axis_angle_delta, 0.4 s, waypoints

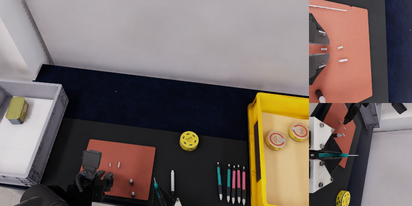R 422 14 88, 85 47 -24, 49 -87 0, 10. L 469 208 39, 64 -4 -77, -7 -100 0, 16. Camera 167 -16 1001, 54 9 -83, 16 -99 0

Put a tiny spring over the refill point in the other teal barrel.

right position: 0.0 0.0 0.0; rotation: -0.96 -0.21 0.18 0.1; gripper: 0.0
left position: -0.2 0.0 -2.3; rotation: 0.36 0.68 0.64 0.3; gripper: 1.2
